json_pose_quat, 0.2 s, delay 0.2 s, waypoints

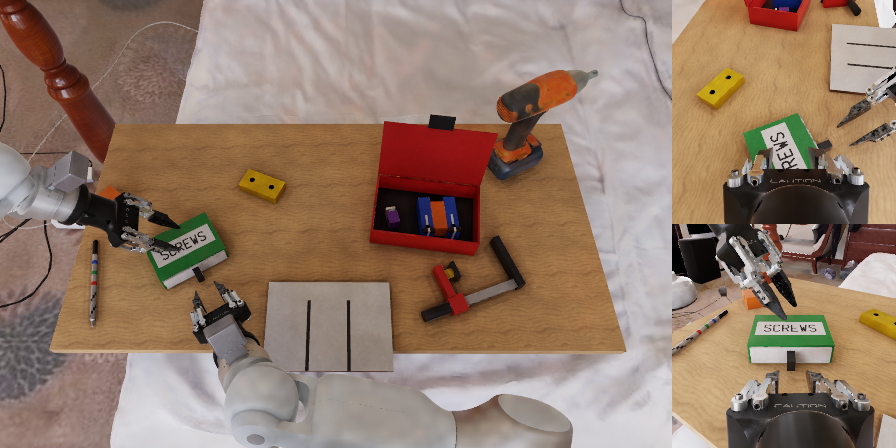R 471 245 170, 71 50 -49, 57 -82 0, 34. L 550 308 211, 14 -60 -79, -97 -22 0, 45. Camera 147 -7 987, 50 3 -87, 6 -100 -1
{"right": {"position": [0.471, 0.245, 0.170], "rotation": [0.150, -0.824, -0.260, -0.481], "gripper": 0.034}, "left": {"position": [0.550, 0.308, 0.211], "rotation": [0.200, 0.739, -0.590, 0.254], "gripper": 0.045}}

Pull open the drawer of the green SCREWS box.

{"right": {"position": [0.472, 0.245, 0.168], "rotation": [0.149, -0.824, -0.260, -0.481]}, "left": {"position": [0.550, 0.307, 0.211], "rotation": [0.197, 0.740, -0.593, 0.250]}}
